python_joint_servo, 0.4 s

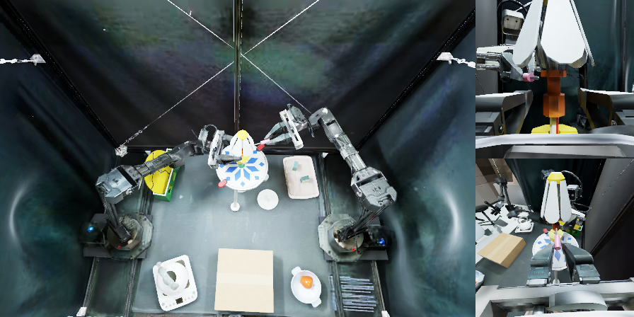R joints -68 7 -6 -105 -87 91, 290 -118 377, -32 90 -28, 94 33 0, 12. L joints 47 16 9 -122 71 126, 256 -19 355, -19 -93 31, -98 21 0, 52. Camera -204 -2 1250, 43 0 -90, 1 -100 1
right.servo_j([-1.186, 0.115, -0.107, -1.839, -1.516, 1.582])
right.gripper.move(0.012)
left.servo_j([0.816, 0.271, 0.162, -2.131, 1.231, 2.194])
left.gripper.move(0.052)

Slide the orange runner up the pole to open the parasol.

right.servo_j([-1.182, 0.120, -0.117, -1.829, -1.516, 1.585])
right.gripper.move(0.000)
left.servo_j([0.816, 0.273, 0.158, -2.132, 1.232, 2.188])
left.gripper.move(0.012)
